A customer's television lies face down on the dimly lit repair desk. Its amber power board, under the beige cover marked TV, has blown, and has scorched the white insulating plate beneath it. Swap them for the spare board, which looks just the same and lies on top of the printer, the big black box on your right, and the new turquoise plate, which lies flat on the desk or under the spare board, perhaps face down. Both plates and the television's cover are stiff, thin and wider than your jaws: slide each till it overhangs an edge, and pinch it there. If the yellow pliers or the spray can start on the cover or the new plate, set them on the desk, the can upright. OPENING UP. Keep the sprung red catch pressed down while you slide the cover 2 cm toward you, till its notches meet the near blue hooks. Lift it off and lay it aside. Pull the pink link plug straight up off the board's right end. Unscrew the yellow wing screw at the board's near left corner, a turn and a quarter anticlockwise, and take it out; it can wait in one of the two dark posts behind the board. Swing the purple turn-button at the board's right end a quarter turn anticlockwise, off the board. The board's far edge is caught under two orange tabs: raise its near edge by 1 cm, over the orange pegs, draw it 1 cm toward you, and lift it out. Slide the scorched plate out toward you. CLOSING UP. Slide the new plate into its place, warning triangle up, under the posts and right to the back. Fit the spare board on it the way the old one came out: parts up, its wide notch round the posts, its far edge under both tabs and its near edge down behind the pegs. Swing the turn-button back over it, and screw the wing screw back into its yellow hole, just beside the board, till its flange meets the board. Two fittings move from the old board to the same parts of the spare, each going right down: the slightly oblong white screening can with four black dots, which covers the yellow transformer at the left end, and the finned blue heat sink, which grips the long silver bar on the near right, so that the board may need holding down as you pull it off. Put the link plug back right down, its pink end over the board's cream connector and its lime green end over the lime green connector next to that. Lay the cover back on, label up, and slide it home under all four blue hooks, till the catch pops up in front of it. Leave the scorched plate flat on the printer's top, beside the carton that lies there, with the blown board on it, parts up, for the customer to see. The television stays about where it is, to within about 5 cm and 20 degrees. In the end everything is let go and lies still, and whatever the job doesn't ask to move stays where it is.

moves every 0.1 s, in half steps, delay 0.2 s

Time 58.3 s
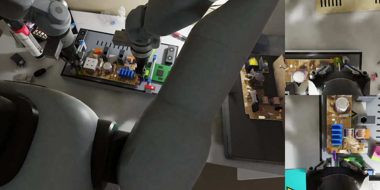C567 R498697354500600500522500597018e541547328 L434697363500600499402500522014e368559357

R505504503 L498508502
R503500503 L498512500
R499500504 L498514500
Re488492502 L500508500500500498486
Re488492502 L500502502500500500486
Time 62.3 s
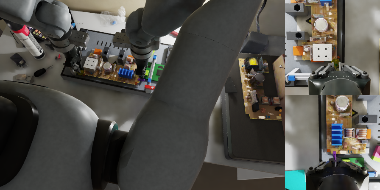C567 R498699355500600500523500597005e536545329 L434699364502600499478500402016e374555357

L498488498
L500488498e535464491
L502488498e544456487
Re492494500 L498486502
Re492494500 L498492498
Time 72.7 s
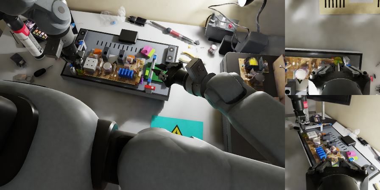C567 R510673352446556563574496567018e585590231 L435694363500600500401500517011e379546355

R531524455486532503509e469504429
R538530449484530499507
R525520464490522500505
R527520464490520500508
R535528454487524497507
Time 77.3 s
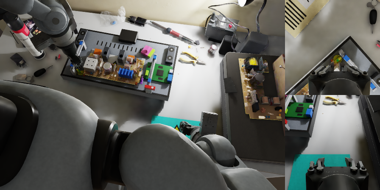C567 R546700309507586551599500486059e567584200 L434694363500600500448501585015e380545354

L493500497498536502500
L495500497498536502500
L494502501500536502500e527482494
L496502501500536500500e533478491
L494500501500536500500
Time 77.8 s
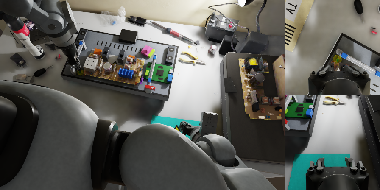C567 R546700309507586551599500486059e567584200 L434694362500600499480500598015e384542353

L494500499500534502500
L496500499500536502500
L498502498498536500505
L496502499498536500505
L496500501500520500500e490504502
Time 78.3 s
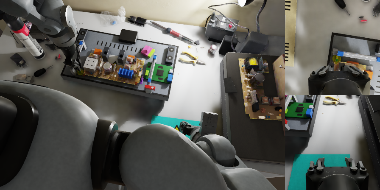C567 R546700309507586551599500486059e567584200 L433694362499600499517501599018e389539352

Le484506503
hold
hold
hold
hold
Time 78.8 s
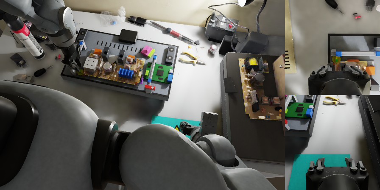C567 R546700309507586551599500486059e567584200 L433694362499600500522501598020e388539352

hold
L498510500
L498516500
L498514502
L501510504e488516509
L501510504e486518509
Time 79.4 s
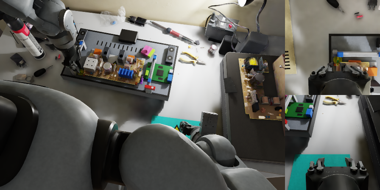C567 R546700309507586551599500486059e567584200 L433697362499600499522501598020e388541353

L502512502
L503512503
L501508504
L501502504502500500479
L501500504502500500479
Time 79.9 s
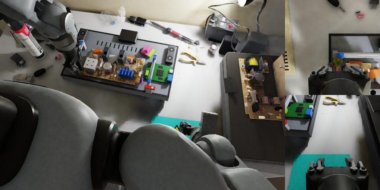C567 R546700309507586551599500486059e567584200 L433699362499600499522501598016e387544355

L500500500500500500488
L499500494
L499500494
L499500494
L499500494
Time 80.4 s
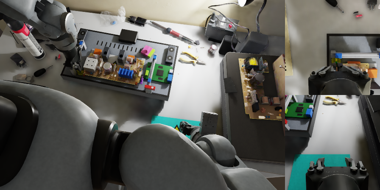C567 R546700309507586551599500486059e567584200 L433699363499600501522500598004e386545355

L499500494
L499500494
L499500494
L499500496498456500496
L499500496498410500496
L499500494500396500496
L498500492500396500496e495506503
L500500492498396500496e510496500
L498500492498394502496
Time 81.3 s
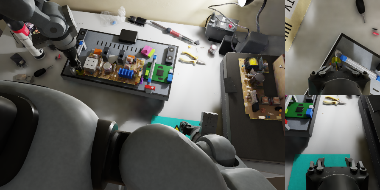C567 R546700309507586551599500486059e567584200 L433699364500600500452500588004e380549356

L500500492498394500496
L500500490498396500496
L500500490498396500496
L502500489498398500496e460538506
L502500489498398498496e452546506
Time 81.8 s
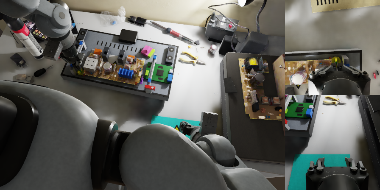C567 R546700309507586551599500486059e567584200 L434699364500600501400500498004e376553357

L504500489498396498496
L504500491498396498496
L504500489498396498496
L504500489498396498496
L506500491496396499496e555444500
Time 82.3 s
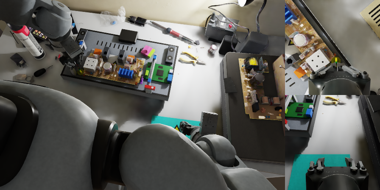C567 R546700309507586551599500486059e567584200 L433698365500600502438502422004e370559358

L504500491496438501496
L505500493498472500496e533472499
L504500491
L504500491
L504500491
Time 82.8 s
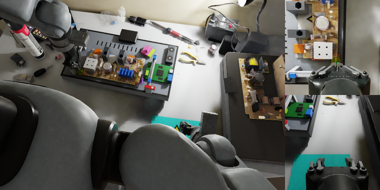C567 R546700309507586551599500486059e567584200 L433698365500600502478501402004e373556358

L504500491
L504500491
L504500491
L504500491498500498514
L504500491498500498513
L505500493496500499510
hold
L499500504
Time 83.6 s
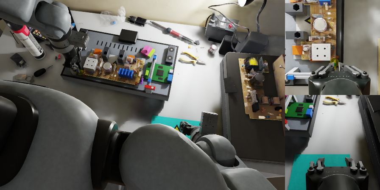C567 R546700309507586551599500486059e567584200 L433698363500600500478500402016e373556358

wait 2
L503500503
L505500503
L505486503e533462493
L502472500e538444486
L497472507
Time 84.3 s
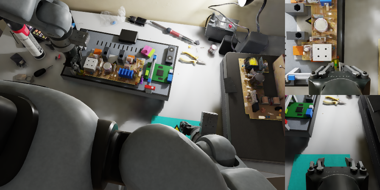C567 R546700309507586551599500486059e567584200 L435697364501600499478499402016e376553357

L496484499
L497492497500546500500e550456487
L500496498500590500500e568450483
L492498500501606504495
L491500498498604502495
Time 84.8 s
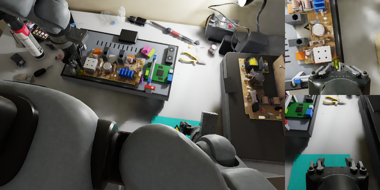C567 R546700309507586551599500486059e567584200 L435694364501600500439501421015e383544354

L495498497498604502500e505494497
L494500499500604502500e484506503
L501500494498602498500
L498500492498602500500
L496500499500604502500e480508502
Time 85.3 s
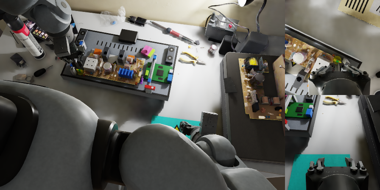C567 R546700309507586551599500486059e567584200 L435694363501600500400501506011e388541353

L495500497498604502500e461520508
L501500496498602498500
L503498497498604498500
L497500497498602500500
L498500498498602500500
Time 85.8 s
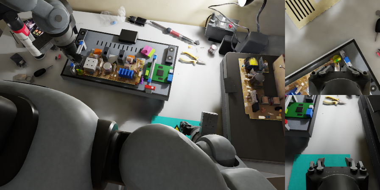C567 R546700309507586551599500486059e567584200 L434694363500600500442500582011e385541353

L500500498498602500509
L498500500500604500509e531480491
L496498501500562500507e527482492
L494498501500516502500
hold
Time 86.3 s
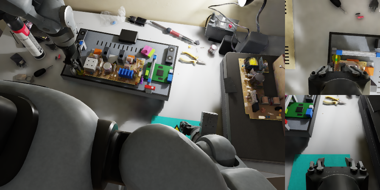C567 R546700309507586551599500486059e567584200 L434694362500600499522501598019e386540353

hold
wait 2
L498508502
L498516500
L498514500
L498510502
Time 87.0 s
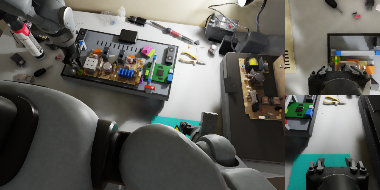C567 R546700309507586551599500486059e567584200 L433695363499600500522501598020e387540353

L500512502e490516508
L500514500e488518511
L502512500
L501506504
L500504502500498500479
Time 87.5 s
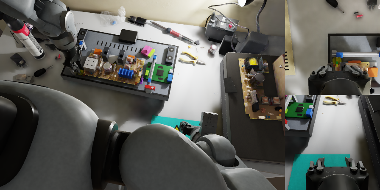C567 R546700309507586551599500486059e567584200 L433698362499600500523501597020e387543354

L500502502500498500479
L500500502500500498488
hold
hold
hold
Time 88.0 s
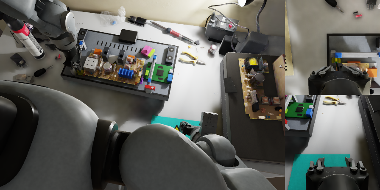C567 R546700309507586551599500486059e567584200 L433698363499600500522500597004e385545355

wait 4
L500500498500456500496
L500500498500412500496
L502500498500400500496e481516506
L501500496500402500496e504502501
L499500496500400502496
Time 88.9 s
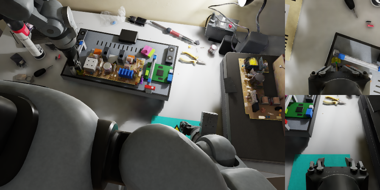C567 R546700309507586551599500486059e567584200 L433698363500600500463500593004e381547356

L501500496500400502496
L501500494498400500496
L501500494498400500496
L501500494498400500496
L503500493498402500496e463536508
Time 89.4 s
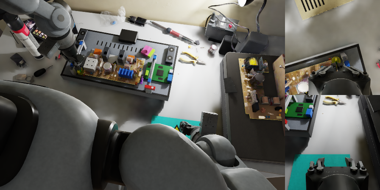C567 R546700309507586551599500486059e567584200 L434698364500600500403500523004e378550356

L502502491500400498496e455544508
L504502491500400498496
L504500491498402498496
L504500491498400498496
L506500491498400498496
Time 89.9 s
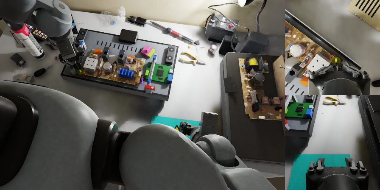C567 R546700309507586551599500486059e567584200 L433698365500600501418501443004e372556357

L506500491498402498496
L509500492497400497496e571428497
L505500495500392500496e585418496
L503500497500422500496e558448496
L502500498500454502496e536472498
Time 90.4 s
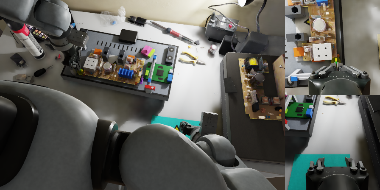C567 R546700309507586551599500486059e567584200 L433698365501600500485500401004e371557357

L503500497500488500496
L505500497
L505500497
L505500497
L505500497
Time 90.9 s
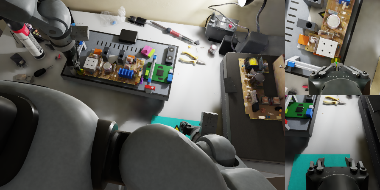C567 R546700309507586551599500486059e567584200 L433698365499600501505501400004e378551357

L503500497
L502498498
L498498500
L498492500e533466491
L500488500e544454487
L498486500
L494492501
L498492500e538468488
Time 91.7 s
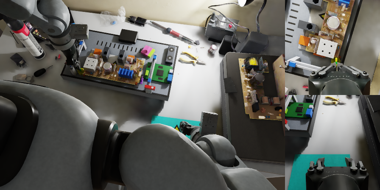C567 R546700309507586551599500486059e567584200 L433696365500600501505501400004e383545355

L498490500e550460483
L495486503
L494492501
L498496498e517488494
Le517490494
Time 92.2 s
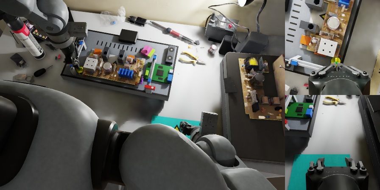C567 R546700309507586551599500486059e567584200 L433693365500600500505500400004e389540352

hold
hold
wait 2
R508520521 L498472500
R517540541 L498442500
R522542544 L501440504
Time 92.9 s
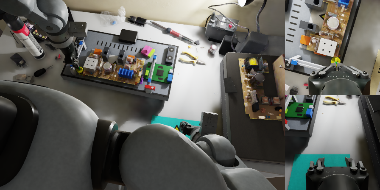C567 R546702310507586551599501486059e570586204 L433692364500600500505500400004e390537350

R521546541 L509450506500508500496e513456466
R521552542 L517454511500514500496e524460468
R516536529e543500579 L514468516502510500496
R510526510e529492561 L523490524502518500496
R502530498 L537500529500532500496
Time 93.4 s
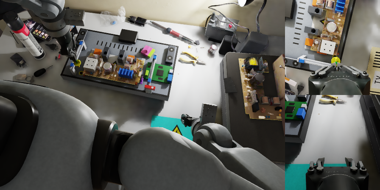C567 R550712321507585552599501486059e581590221 L435679366500600500496500400004e393529345

R501524494 L549500537502536498496
R501510496 L547500539502536498496
L547502537500536500496e515528521
L549502539500536500496e504534528
L551502538500534498496
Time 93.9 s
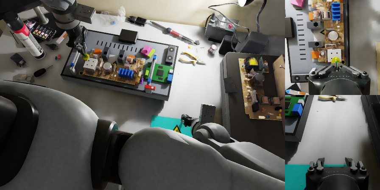C567 R550716321507586551599500486059e585589228 L444679373499600500467500406004e398530346

L549500537502532498496
L532500524502520498496e490528521
L525500519500518498496e475534526
L524500517500518498496
L531498520502518498496
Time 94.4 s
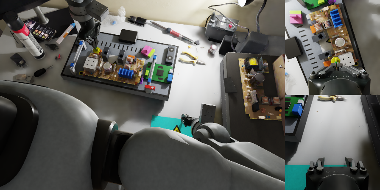C567 R551716321507586551599500486059e585589228 L453680380500600500443500418004e399538351

L522500516500514500496e490528519
L512502510500508500496e474534522
L511504506500504498496
L511506506500506498496
L509508506500506500496e489526515
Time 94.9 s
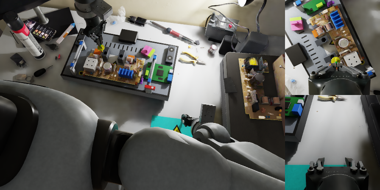C567 R551716321507586551599500486059e585589228 L457680383500600500436500423004e397544355

L509508506500506500496e485530515
L511508506500504498496
L509508506500504498496
L505504503
Le493512506
